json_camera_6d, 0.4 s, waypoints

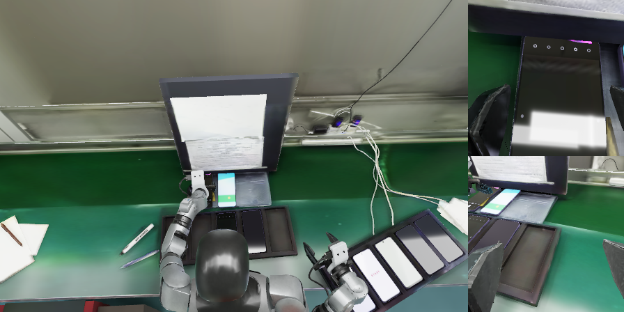R 267 270 915, -40 -59 71, 92 -30 27, 80. L -131 120 1189, -1 -26 97, 99 -12 -2, 79. Camera 1086, -2 -56 -83
{"right": {"position": [0.267, 0.270, 0.915], "rotation": [-0.058, -0.753, -0.656, 0.916, -0.302, 0.266], "gripper": 0.080}, "left": {"position": [-0.131, 0.120, 1.189], "rotation": [-0.121, -0.958, -0.260, 0.993, -0.120, -0.019], "gripper": 0.079}}

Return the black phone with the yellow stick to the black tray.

{"right": {"position": [0.267, 0.270, 0.915], "rotation": [-0.058, -0.753, -0.656, 0.916, -0.302, 0.265], "gripper": 0.080}, "left": {"position": [-0.127, 0.125, 1.193], "rotation": [-0.091, -0.962, -0.256, 0.996, -0.093, -0.004], "gripper": 0.080}}
